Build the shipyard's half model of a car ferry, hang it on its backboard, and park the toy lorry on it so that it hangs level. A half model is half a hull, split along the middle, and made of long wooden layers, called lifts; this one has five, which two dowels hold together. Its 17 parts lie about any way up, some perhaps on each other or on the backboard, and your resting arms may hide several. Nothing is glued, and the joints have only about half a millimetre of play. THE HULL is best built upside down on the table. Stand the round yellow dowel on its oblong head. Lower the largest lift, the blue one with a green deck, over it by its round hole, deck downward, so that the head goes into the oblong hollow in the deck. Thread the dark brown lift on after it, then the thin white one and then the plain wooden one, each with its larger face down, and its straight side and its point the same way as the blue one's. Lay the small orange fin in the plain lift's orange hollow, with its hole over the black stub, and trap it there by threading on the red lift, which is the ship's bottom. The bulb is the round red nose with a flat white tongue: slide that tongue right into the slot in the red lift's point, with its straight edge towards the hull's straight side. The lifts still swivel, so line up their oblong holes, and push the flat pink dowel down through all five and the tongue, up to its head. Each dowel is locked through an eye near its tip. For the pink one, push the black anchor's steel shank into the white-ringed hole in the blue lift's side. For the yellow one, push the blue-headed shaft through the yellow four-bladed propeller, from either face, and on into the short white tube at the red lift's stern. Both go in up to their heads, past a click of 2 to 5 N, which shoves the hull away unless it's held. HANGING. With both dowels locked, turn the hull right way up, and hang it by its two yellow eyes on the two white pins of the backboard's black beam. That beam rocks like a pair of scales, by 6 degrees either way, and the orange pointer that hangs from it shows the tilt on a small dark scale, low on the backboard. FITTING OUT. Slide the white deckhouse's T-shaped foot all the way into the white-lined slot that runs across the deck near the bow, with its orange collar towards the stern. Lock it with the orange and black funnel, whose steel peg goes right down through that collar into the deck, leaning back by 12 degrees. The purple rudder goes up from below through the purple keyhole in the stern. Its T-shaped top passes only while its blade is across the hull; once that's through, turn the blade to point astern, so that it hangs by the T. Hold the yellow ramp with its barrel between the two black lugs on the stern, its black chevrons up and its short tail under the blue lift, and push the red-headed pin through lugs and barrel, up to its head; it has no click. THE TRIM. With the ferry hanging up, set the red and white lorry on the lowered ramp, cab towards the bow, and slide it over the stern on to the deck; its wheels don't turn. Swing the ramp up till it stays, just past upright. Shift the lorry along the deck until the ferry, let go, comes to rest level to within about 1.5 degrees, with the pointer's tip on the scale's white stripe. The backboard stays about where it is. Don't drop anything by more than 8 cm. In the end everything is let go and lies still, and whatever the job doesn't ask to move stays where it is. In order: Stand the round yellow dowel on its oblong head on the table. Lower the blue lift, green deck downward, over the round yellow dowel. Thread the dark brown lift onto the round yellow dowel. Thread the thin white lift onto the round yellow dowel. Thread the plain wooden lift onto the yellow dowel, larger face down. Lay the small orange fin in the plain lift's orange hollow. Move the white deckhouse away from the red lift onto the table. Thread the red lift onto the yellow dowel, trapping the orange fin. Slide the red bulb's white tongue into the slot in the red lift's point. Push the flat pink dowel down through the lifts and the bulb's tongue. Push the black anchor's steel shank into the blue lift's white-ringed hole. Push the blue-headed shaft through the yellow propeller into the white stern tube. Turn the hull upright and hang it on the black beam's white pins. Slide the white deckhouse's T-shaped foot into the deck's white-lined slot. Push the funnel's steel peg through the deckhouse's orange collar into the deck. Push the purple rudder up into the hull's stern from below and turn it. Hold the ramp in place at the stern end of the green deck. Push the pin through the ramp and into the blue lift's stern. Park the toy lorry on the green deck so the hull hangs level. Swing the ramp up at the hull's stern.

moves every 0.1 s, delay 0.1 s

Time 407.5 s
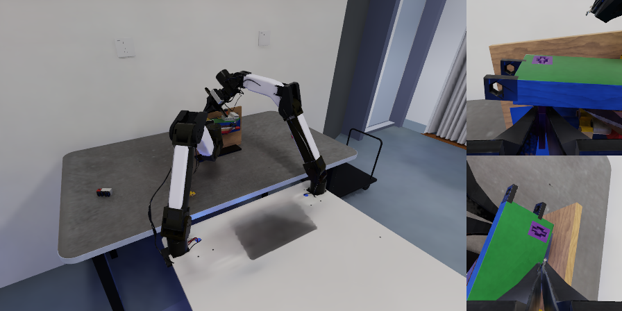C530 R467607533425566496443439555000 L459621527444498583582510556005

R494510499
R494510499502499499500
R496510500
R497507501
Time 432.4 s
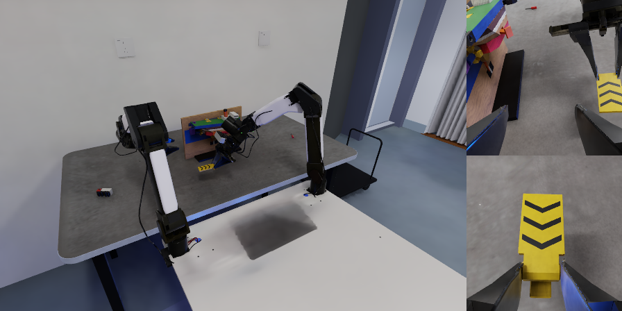C530 R481646486434570475465500594027 L448622486577536552547522415050

R482472506496501516490 L523518493489508498500
R487479503497500512490 L515512494492505499500
R493486499497499507490 L511509494494504499500
R496490497497498504490 L511509493494504498500
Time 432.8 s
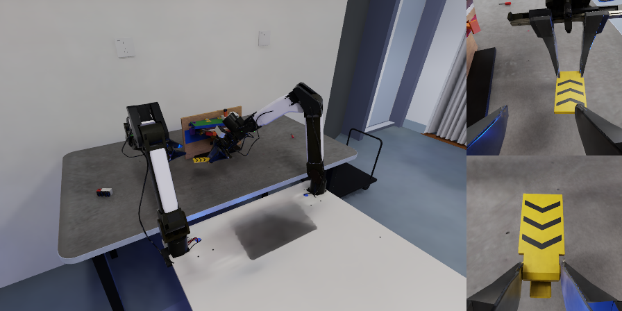C530 R477641489425561476468498595027 L454627485581539543541514410050

R497491497498498503490 L512510493493505498500
R497492497498498503490 L510509494494504499500
R497493497498498503490 L508507494494503499500
R498492497498498503490 L508506494495503499500
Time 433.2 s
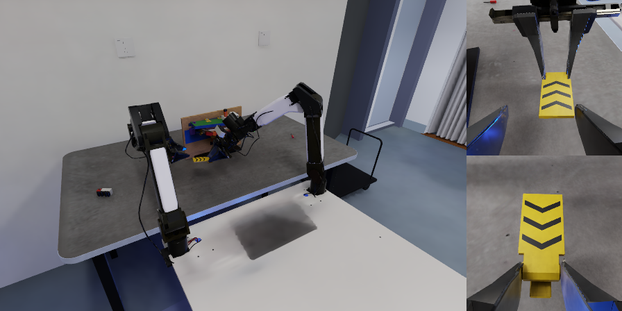C530 R477640488425561475467498594027 L458629484584540537536509407050

R498493498 L508507494495503499500
R498496499 L508507495495503499500
R499497500 L506506495495502499500
R499498500 L503504496496501500500
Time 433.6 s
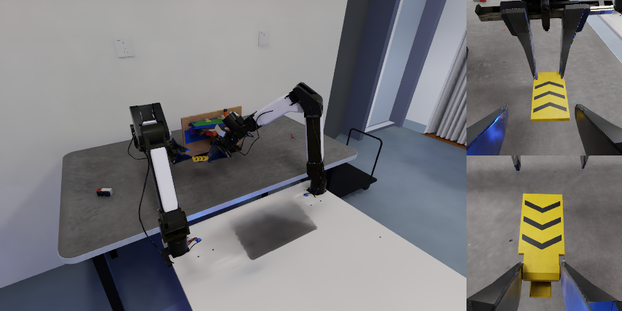C530 R476639488424559473466499594027 L460630483586540533533506406050

L501503496497501500500
L501503496
L501503496
L501503497
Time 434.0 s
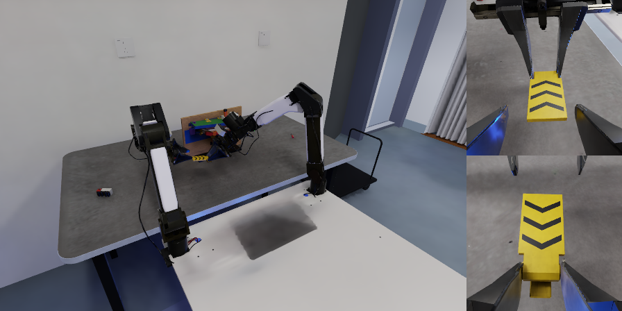C530 R476639488424559473466499594027 L461631483586540532533505406050

L501502498
L501501498
hold
hold
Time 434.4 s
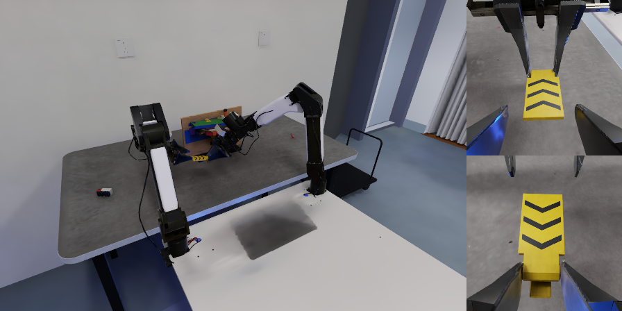C530 R476639488424559473466499594027 L461631482586541531532504405050

L507505502500500497500
L513509505501500495500
L511506506502499495500
L509503507502499496500
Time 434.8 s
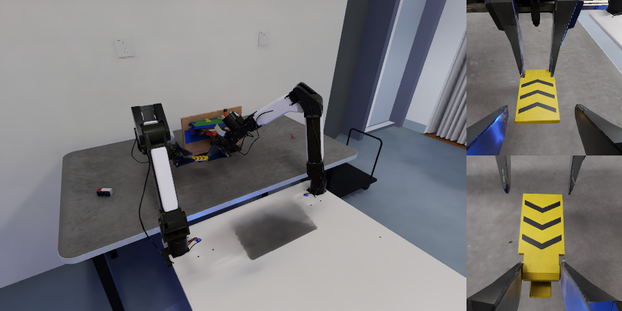C530 R476639488424559473466499594027 L464634482588538530532502405050

L509502507502499496500
L508501506502499497500
L506500505
L506499505
